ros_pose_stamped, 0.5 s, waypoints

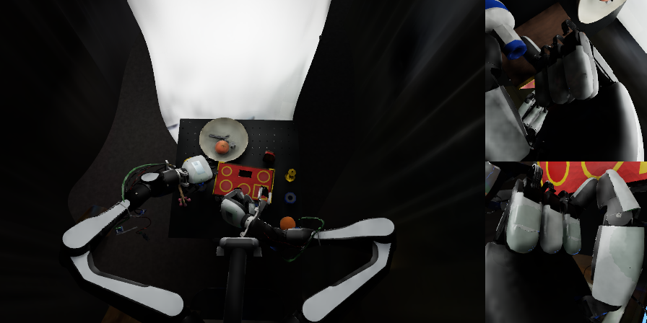R 355 4 90, 41 -10 -91, -25 -97 -1, 0, tips 41 83 64, 42 62 71, 23 76 1, 39 72 -12, 53 71 -25. L 410 162 51, -40 -31 -87, 60 -80 1, 20, tips 34 -95 74, 36 -52 81, 15 -76 10, 30 -76 -4, 44 -76 -15. Camera 64 6 1184, 37 0 -93, 3 -100 1
right_pose: {position: {x: 0.3552, y: 0.0036, z: 0.0895}, orientation: {x: 0.968, y: -0.124, z: 0.217, w: 0.022}}
right_gripper: {position: 0.0000}
right_thumb: {thumb_x: 0.0406, thumb_y: 0.0833, thumb_z: 0.0641}
right_index: {index_x: 0.0424, index_y: 0.0618, index_z: 0.0708}
right_middle: {middle_x: 0.0231, middle_y: 0.0758, middle_z: 0.0005}
right_ring: {ring_x: 0.0388, ring_y: 0.0722, ring_z: -0.0118}
right_little: {little_x: 0.0532, little_y: 0.0711, little_z: -0.0249}
left_pose: {position: {x: 0.4099, y: 0.1623, z: 0.0508}, orientation: {x: 0.917, y: 0.303, z: -0.244, w: 0.088}}
left_gripper: {position: 0.0205}
left_thumb: {thumb_x: 0.0339, thumb_y: -0.0952, thumb_z: 0.0744}
left_index: {index_x: 0.0361, index_y: -0.0524, index_z: 0.0815}
left_middle: {middle_x: 0.0148, middle_y: -0.0764, middle_z: 0.0099}
left_ring: {ring_x: 0.0304, ring_y: -0.0762, ring_z: -0.0038}
left_little: {little_x: 0.0439, little_y: -0.0764, little_z: -0.0148}

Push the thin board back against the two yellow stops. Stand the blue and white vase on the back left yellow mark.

right_pose: {position: {x: 0.3599, y: 0.0044, z: 0.1041}, orientation: {x: 0.969, y: -0.128, z: 0.207, w: 0.029}}
left_pose: {position: {x: 0.4062, y: 0.1575, z: 0.0669}, orientation: {x: 0.917, y: 0.302, z: -0.245, w: 0.087}}
left_gripper: {position: 0.0000}
left_index: {index_x: 0.0361, index_y: -0.0514, index_z: 0.0818}
